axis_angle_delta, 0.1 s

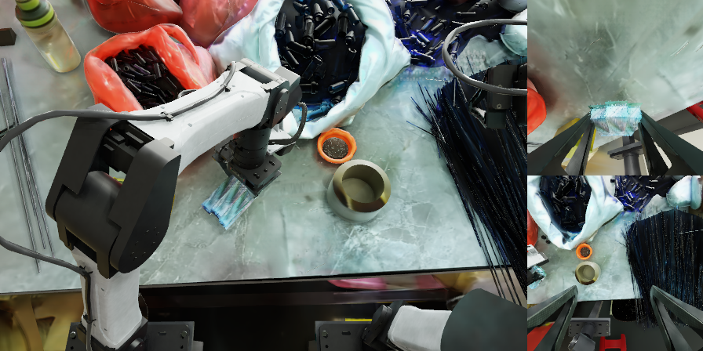R 275 -331 325, 49 0 -87, 0 -100 1, 98. L 283 21 69, -11 11 -99, -69 -72 0, 61. Camera -2 -4 697, 43 -2 -90, 0 -100 2

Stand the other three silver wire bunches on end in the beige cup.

right position: 0.0 0.0 0.0; rotation: 0.01 0.01 -1.00 0.1
left position: 0.3 -1.0 5.5; rotation: -0.72 -0.68 -0.16 14.6; gripper: 2.0
